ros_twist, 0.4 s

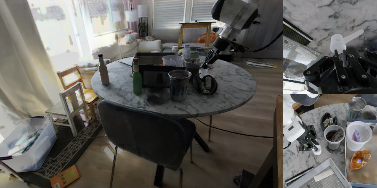R 507 -261 70, 39 21 -90, -47 88 0, 20. Camera 275 576 338, 58 -65 -49, -76 -65 -5

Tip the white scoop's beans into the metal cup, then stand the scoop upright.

twist: {linear: {x: 0.001, y: 0.000, z: 0.001}, angular: {x: 0.00, y: 0.00, z: 0.00}}
gripper: {position: 0.065}
